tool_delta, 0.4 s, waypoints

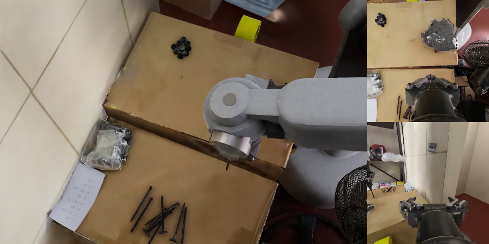R 17 764 773, -74 25 -62, -64 -1 76, 102. L 101 851 298, 6 99 15, 92 0 -39, 4. Camera 961, 0 92 40, 100 0 0

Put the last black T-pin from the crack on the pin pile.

L440412496509447495496
